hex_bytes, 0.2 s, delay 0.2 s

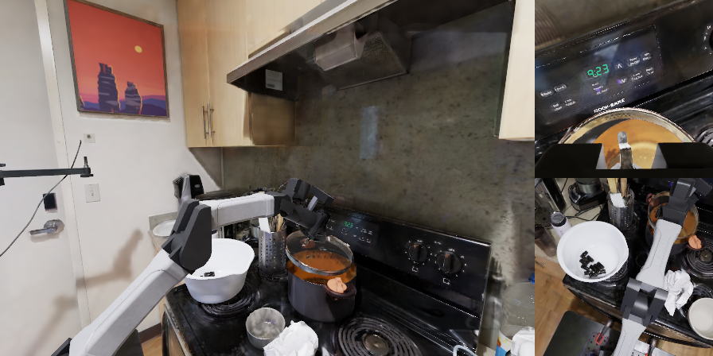R 181 310 694, 78 49 39, 33 20 -92, 10. Camera 530, 0 14 99, 100 1 0

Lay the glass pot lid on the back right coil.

80A80380D8008087FDFFF
